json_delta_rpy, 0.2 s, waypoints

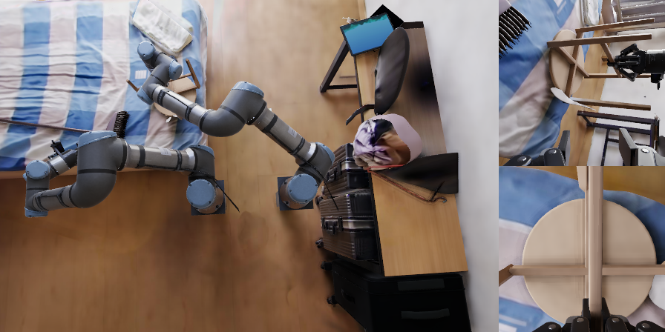R 611 409 526, 0 0 -100, -97 -23 0, 12. L 279 701 618, 59 -71 -39, 25 -30 92, 48. Camera -112 16 2006, 17 -1 -99, -5 -100 0

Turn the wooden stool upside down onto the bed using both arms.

{"right": {"position": {"x": -0.2, "y": 0.0, "z": -4.0}, "grip": 0.00}, "left": {"rotation": {"roll": 0.1, "pitch": 0.0, "yaw": 0.0}}}
